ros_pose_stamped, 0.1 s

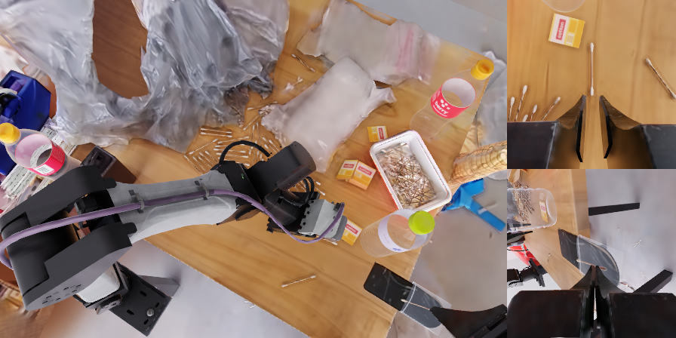R 290 -324 22, 43 71 -56, -3 -61 -79, 0. L 291 -28 36, 11 -74 -67, -99 -16 1, 16. Camera 139 0 758, 27 16 -95, 52 -85 0
right_pose: {position: {x: 0.2896, y: -0.3244, z: 0.0215}, orientation: {x: -0.877, y: 0.110, z: -0.190, w: 0.429}}
right_gripper: {position: 0.0000}
left_pose: {position: {x: 0.2912, y: -0.0279, z: 0.0365}, orientation: {x: 0.696, y: -0.591, z: 0.307, w: 0.268}}
left_gripper: {position: 0.0160}

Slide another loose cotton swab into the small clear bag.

right_pose: {position: {x: 0.2892, y: -0.3282, z: 0.0170}, orientation: {x: -0.885, y: 0.103, z: -0.188, w: 0.414}}
left_pose: {position: {x: 0.2862, y: -0.0210, z: 0.0371}, orientation: {x: 0.694, y: -0.593, z: 0.309, w: 0.268}}
left_gripper: {position: 0.0170}
